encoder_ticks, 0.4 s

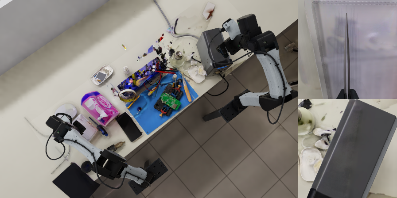R joints -12 78 98 -85 -6 -12, 278 -350 297, 44 2 -90, 3 -100 -1, 98. L joints 20 123 105 -70 0 9, 396 454 79, 3 1 -100, 20 -98 -1, 3. Camera 141 195 1373, 13 -10 -99, -61 -79 0
1913,2941,3167,1086,1977,1912,98,2275,3444,3238,1248,2045,2146,3

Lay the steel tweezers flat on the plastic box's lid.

1913,2941,3167,1086,1977,1912,98,2270,3470,3218,1262,2046,2147,1
